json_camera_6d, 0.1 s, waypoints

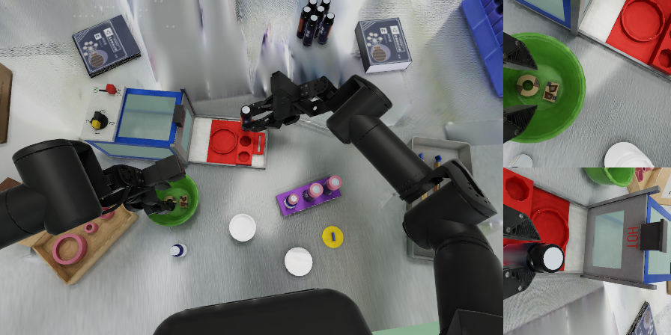R -15 -139 820, -79 17 59, -1 -96 27, 30. L -217 75 741, 20 19 96, 36 90 -25, 45. Camera 830, 0 -27 -96
{"right": {"position": [-0.015, -0.139, 0.820], "rotation": [-0.611, -0.211, -0.763, -0.006, -0.963, 0.270], "gripper": 0.030}, "left": {"position": [-0.217, 0.075, 0.741], "rotation": [0.913, -0.392, -0.110, 0.356, 0.900, -0.250], "gripper": 0.045}}

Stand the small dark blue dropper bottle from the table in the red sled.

{"right": {"position": [-0.014, -0.138, 0.821], "rotation": [-0.611, -0.213, -0.763, -0.004, -0.962, 0.272], "gripper": 0.000}, "left": {"position": [-0.220, 0.102, 0.693], "rotation": [0.862, -0.474, -0.180, 0.432, 0.873, -0.228], "gripper": 0.045}}
